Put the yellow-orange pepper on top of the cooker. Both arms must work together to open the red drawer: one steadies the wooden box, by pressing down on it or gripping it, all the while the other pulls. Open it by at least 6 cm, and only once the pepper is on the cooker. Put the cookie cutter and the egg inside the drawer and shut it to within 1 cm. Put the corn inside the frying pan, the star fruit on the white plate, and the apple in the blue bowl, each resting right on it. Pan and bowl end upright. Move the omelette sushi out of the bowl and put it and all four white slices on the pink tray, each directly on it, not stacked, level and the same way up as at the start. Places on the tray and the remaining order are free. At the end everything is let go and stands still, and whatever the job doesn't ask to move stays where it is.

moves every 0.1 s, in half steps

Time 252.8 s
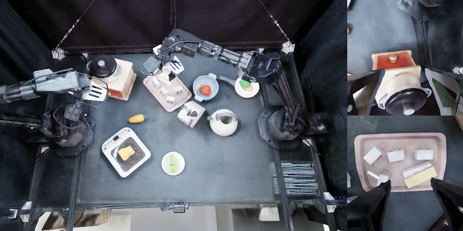C570 R489718377480597486437499578059 L420695347484595525594522476062

R502470510504504504500
R499468512504504506500
R497470512504504506500
R498470510504504506500
R498470510504504506500
R498470508504504506500
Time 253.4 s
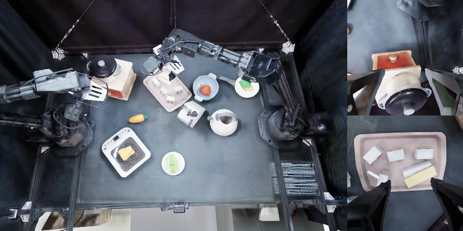C570 R489718377480597486438498578059 L420695347484595525594522476062

R500470508502502506500
R500470508502502504500
R500472508
R498470508504502506500
R498474510504504506500
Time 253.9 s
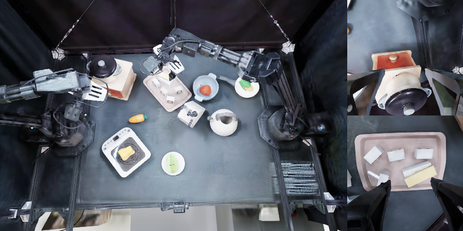C570 R489717377480597486438498578059 L420695347484595525594522476062

R498474510504502506500
R500474508
R502474508
R502476508
R502474508
R502474508
R502474508
R502474508
R502474508
R502480508
